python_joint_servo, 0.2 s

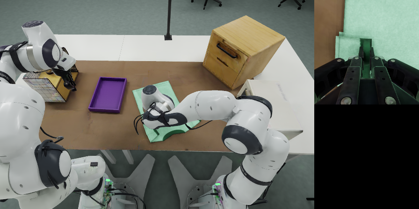R joints 42 15 9 -120 -1 134 23, 351 77 29, 0 1 -100, 52 -85 0, 12. L joints 10 -26 -1 -121 -1 93 80, 395 473 340, 0 0 -100, -92 -38 0, 34. Camera -165 16 1008, 56 2 -83, 3 -100 -1
right.servo_j([0.737, 0.267, 0.164, -2.097, -0.024, 2.342, 0.398])
right.gripper.move(0.012)
left.servo_j([0.178, -0.461, -0.021, -2.113, -0.011, 1.620, 1.393])
left.gripper.move(0.034)

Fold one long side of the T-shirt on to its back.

right.servo_j([0.728, 0.153, 0.175, -2.028, -0.004, 2.153, 0.390])
right.gripper.move(0.000)
